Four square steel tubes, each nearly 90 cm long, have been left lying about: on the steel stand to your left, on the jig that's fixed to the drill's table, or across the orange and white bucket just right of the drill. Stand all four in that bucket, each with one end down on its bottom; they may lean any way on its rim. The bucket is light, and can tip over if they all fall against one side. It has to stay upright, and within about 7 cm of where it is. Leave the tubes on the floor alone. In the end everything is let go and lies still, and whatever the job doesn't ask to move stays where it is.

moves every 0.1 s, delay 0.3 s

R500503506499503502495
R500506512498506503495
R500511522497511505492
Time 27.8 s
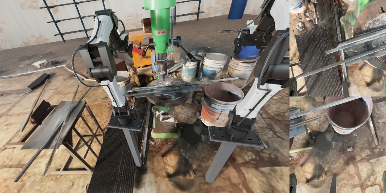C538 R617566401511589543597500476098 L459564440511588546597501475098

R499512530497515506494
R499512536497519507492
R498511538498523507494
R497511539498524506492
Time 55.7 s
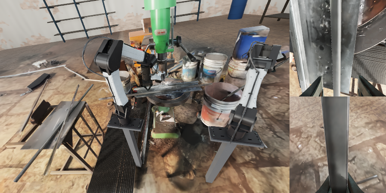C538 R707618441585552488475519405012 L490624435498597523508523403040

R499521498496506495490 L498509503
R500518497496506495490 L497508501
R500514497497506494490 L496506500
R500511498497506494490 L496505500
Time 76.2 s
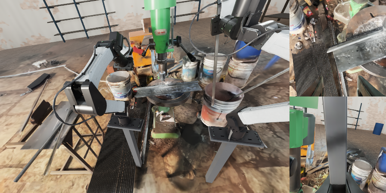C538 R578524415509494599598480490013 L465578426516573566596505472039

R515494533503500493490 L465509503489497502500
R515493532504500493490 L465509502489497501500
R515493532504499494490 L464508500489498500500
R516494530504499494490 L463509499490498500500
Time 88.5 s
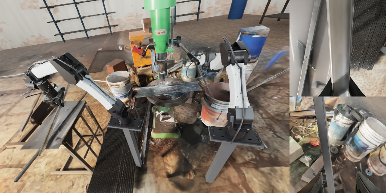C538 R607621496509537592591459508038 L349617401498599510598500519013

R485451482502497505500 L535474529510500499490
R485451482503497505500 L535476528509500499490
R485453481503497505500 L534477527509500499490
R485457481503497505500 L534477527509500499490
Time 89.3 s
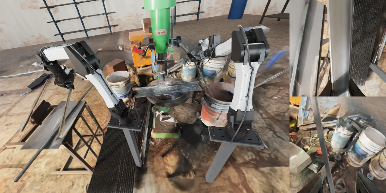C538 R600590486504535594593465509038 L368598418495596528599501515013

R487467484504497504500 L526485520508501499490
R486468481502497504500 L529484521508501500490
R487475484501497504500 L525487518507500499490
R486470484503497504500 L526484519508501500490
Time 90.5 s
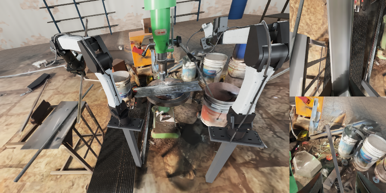C538 R591564469497532595595472512038 L389582433494589545599502510013

R486466484505498504500 L528487516508502499490
R485467482505499503500 L530485517509502499490
R482465481505498503500 L536483518511503499490
R483461480506499503500 L538480518512503498490
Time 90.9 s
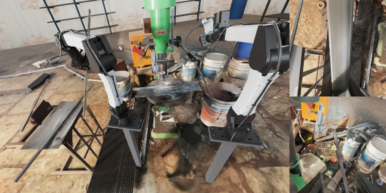C538 R586558463494531595596475514038 L396577437494585552600503508013

R485463481506500503500 L539480517512503497490
R485465482506500503500 L539481517511502497490
R485467482506500504500 L539483515511502497490
R486467482505500504500 L539484513511502496490
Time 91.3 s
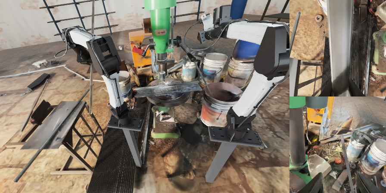C538 R579551457490530595596477517038 L406570442494579561600504504013

R485467481505500504500 L539485511510503496490
R485467481506500503500 L539486510510503495490
R485468480506500503505 L540487508510503495490
R486470480505500504505 L540488506510503495490
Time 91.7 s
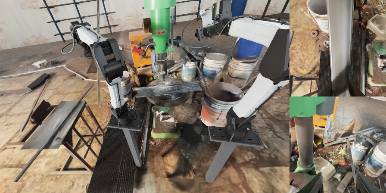C538 R573545450487528595596479519038 L419562447498570571600504499013

R486470480505500504500 L540488503510503495490
R486470480505500504500 L538489502509502495490
R486470480505500504500 L536491499508502494490
R487471479505500504500 L534493497508501494490
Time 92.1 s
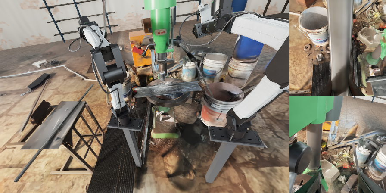C538 R567539443484526595596480521042 L433556449505560580600503492013

R487471479505500504500 L533494494507501494490
R487472479505499504500 L533494493507501494490
R488472479505499505500 L531494492507501494490
R488473478505499505500 L530494491507500494490
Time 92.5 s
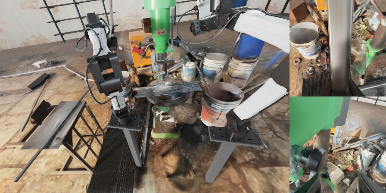C538 R561534436480523595595482524042 L448550447515550585599499483013

R488473478505499505500 L528495490507500493490
R488474478505499504500 L527495489507501493490
R489474478504500504500 L525496488507501492490
R489475477504500505500 L526496488507501492490
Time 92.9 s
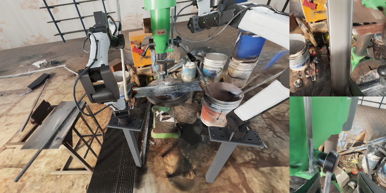C538 R555528429476520595595484528042 L462546442526540588596496474013

R490474478504500505500 L525496487507502492490
R491475478504499505500 L524496487506502492490
R491475478504499506500 L522497486506502491490
R490476477504499506500 L521497486507502491490
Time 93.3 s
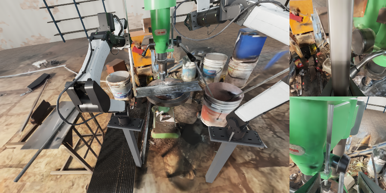C538 R548523421471517594594486532042 L475541435539528588592492462013

R490476477504499505500 L521499485506503491490
R491476478503499505500 L521504486505504493490
R492477478503499505500 L522509487503504494490
R492477478503499506500 L523511487503505496490
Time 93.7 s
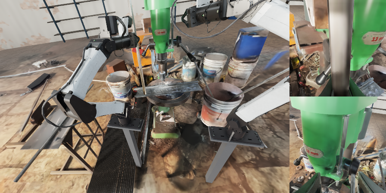C538 R543518413465514593592488536042 L487537425554513583584488447013

R491478478503498506500 L524514487503504497490
R491478479502498506500 L524517488503504499490
R490478479502498506500 L523521488502503501490
R489479480502499506500 L522524489502503502490
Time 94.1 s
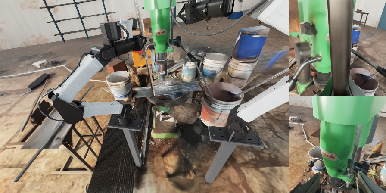C538 R537513404460510591591490541042 L497537415568504573573486433013

R486482482502499505500 L522526488503503503490
R483485484501499504500 L522527487504502504490
R482486486501499504500 L521529487505502505490
R484487488501500504500 L517528490505500505490
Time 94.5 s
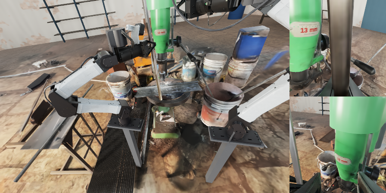C538 R533507395453506588588494547042 L507542407578501562562486422013

R488488492500501504500 L511524496505498505490
R491489495500501504500 L509520498504497504490
R492490496500501504500 L507517499504496503490
R492492497500501503500 L507517499504496502490
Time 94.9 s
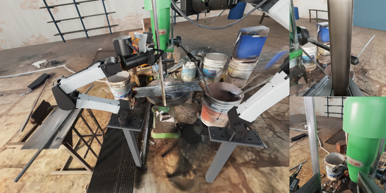C538 R526504389449504586586495551042 L515549399585501553553492415013

R492492498 L506517501503496503490
R493493498 L505516503503495503490
R494493498501500503500 L504515503502496503490
R494493498 L505515502502496503490
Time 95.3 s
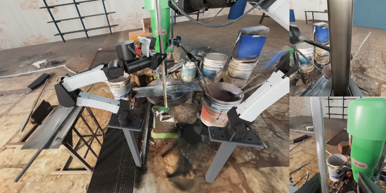C538 R524502387449503586586497551042 L518552396587500550550495413013

R493494498 L505516502502496503490
R492495498 L506515502503496503490
R493495500 L504514504502495503490
R495495501 L503513505501495503490
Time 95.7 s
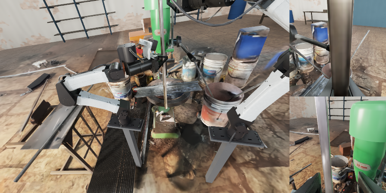C538 R523501386448502585585498552042 L519555394587500549549497413013

R498495501 L502511506501495503490
R498495501 L502510506501495502490
R498494500 L502510506501495502490
R498494500 L502510506500495502490
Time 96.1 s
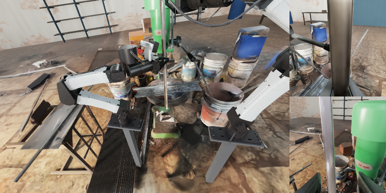C538 R521501386448502585585498552042 L520556394588500548548499412013

R498496501 L501509505500495502490
R498498501 L500505504500497501490
L499501503
L499499502
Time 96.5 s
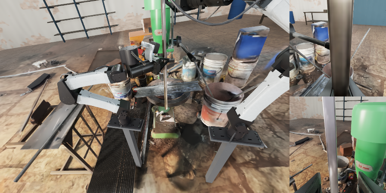C538 R521500385448501586586498552042 L520557394587501550550500413013

hold
hold
hold
hold
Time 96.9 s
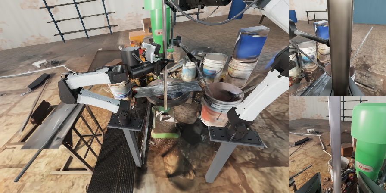C538 R521500386449501586586499551042 L520558395586502551551500414013

hold
R493500510
R486500521
R481502526
R478504525499497499500
R482502518500496499494
R487500512500496500494
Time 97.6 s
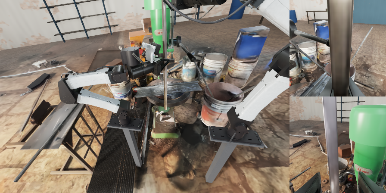C538 R519499390451500587587499549042 L520558395586502551551500414013

R492499505500496500500
R496499503500497501500
R498499501500498501462
R499500501500498500462
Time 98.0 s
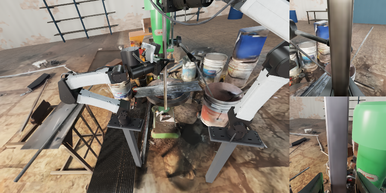C538 R514500396450501587587498550037 L520558395586502552552500414013

R500501501500499500487
R500502500500498499487
R500502499500498499487
hold
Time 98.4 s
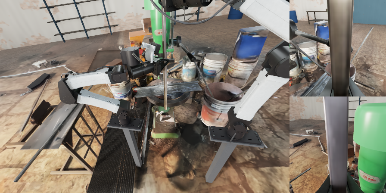C538 R514500396450501586586499550013 L520558395586502552552500414013

L500500499500500500527
L499500499500500500527
L492501494500500501519
L485504490
R509503497499501501490 L473505486499498503500
R517504493498502502490 L465506486499495504500
R517501493498503503490 L473503494499493503500
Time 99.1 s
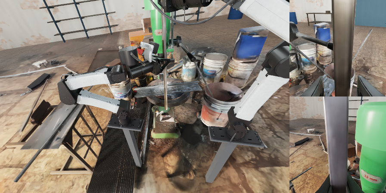C538 R513500396448501585585499552013 L519557394586500551551499414038

R530499491499505506490 L480502514498487504500
R539502489498507507490 L484504527497483508500
R542504489498508507490 L487504525496486508500
R546503491499509507490 L489502525494487508500
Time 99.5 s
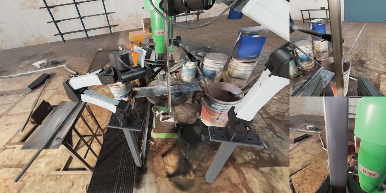C538 R515504395448504586586497552013 L511560387587504548548502412038

R547506493500510506490 L491505524493489509500
R546508494500511506490 L492505523492491508500
R546509495500511505490 L492506520492493508500
R546511496500511505490 L491506518491494509500
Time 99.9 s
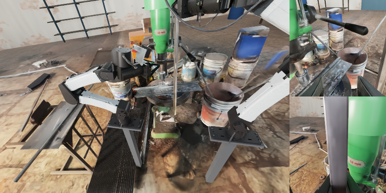C538 R527506392453503588588500547013 L505562397577515562562506422038

R544512496500511504490 L491506516491495509500
R544513498500512504490 L490506516490495508500
R544514499500513503490 L489507515490495509500
R544516499499513502490 L489506515490496509500
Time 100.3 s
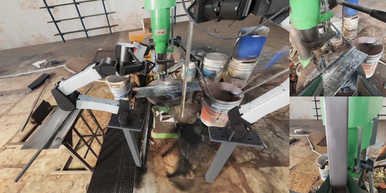C538 R541511390460502592592501540013 L500565405565527571572508431038

R545515502499516502490 L488506514490496508500
R546515506500518501490 L486507514490496509500
R546513507500518502490 L486506513490497509500
R543512511501520500490 L482507515489497510500
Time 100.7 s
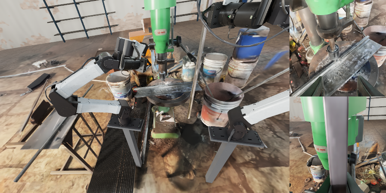C538 R555515388469501595595502531013 L494568412554540574579508439038

R542509513501522500490 L478508517488496510500
R531505510501517500490 L485505511490499508500
R530502511502517499490 L484505511490499507500
R533500513503518500490 L478506513488498508500
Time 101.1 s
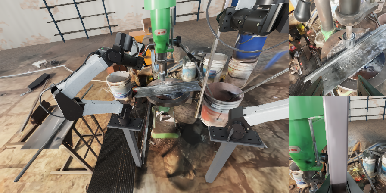C538 R570519391489499599599504511013 L486571419540554574585509448038

R528500511503516499490 L480505512490498507500
R524500511502514498490 L480506512490499506500
R525498513503514498490 L474506512489499506500
R525498514502514499490 L473505513490498506500
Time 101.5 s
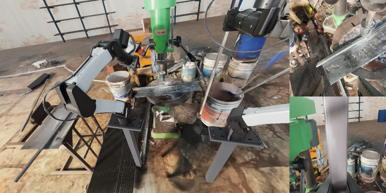C538 R582520395512497599599504488013 L477573424528566570589510455038

R523500517502513498490 L473505513490500505500
R523501520502513498490 L471506511489500505500
R523501519502512499490 L472504510490500504500
R526501520502512499490 L471505510491500504500
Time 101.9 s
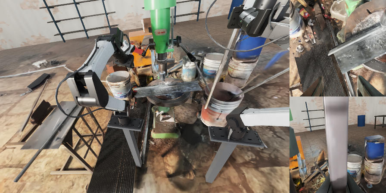C538 R593518398531492595595505470013 L466576429518576563592510462038

R529500521503513500490 L468505509491500503500
R528500520503512500490 L469505508491500503500
R528502521503511501490 L469504507492501502500
R531503521504511501490 L468504506492501502500
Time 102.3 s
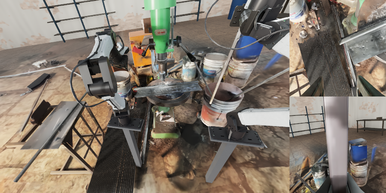C538 R603518403548489587588506453013 L455580433511584553594509467038

R533503520505512502490 L468505506492501502500
R534507520504511503490 L467505505492501501500
R535510520504510504490 L466506504492501501500
R535508517506510505490 L466506504493501500500
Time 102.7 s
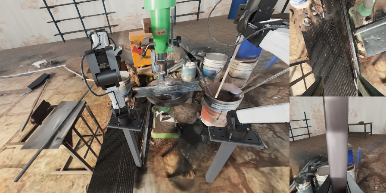C538 R615518410562485577578508438013 L442582436506589545595508471038

R534512516506509505490 L467507503493501500500
R534516516506508506490 L466508501493501500500
R533518515505508506490 L466508501493501500500
R532521514504507506490 L465508499493501499500
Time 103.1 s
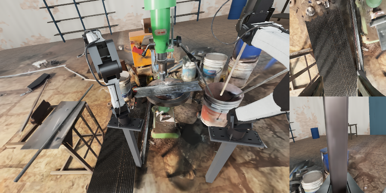C538 R628521416573485566568511427013 L430585437503593537596507474038

R531523513504507506490 L465509499493501499500
R531525511504507507490 L465509498493501500500
R530527510504507507490 L465510497493501500500
R529529509504507508490 L463511495493501500500
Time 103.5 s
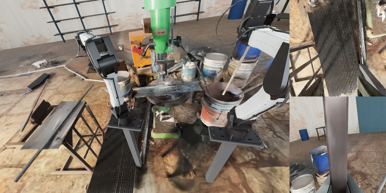C538 R640528421581487557559515420013 L417588437503595531597505477038

R528529508504507508490 L463512494493501500500
R527531506503507508490 L464513493493501500500
R527532504503508508490 L464513493493501499500
R526532503503508508490 L464514492493501499500
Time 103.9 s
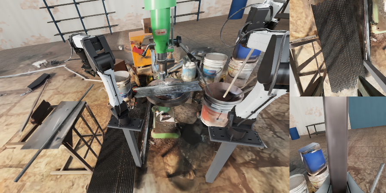C538 R650538424586493550551517416013 L405591437502597526598504479038

R526533502504508508490 L464515492493501499500
R526534501504508508490 L465516490493501499500
R525534501504509508490 L465516490493501499500
R524535501504509508490 L465517489493501499500
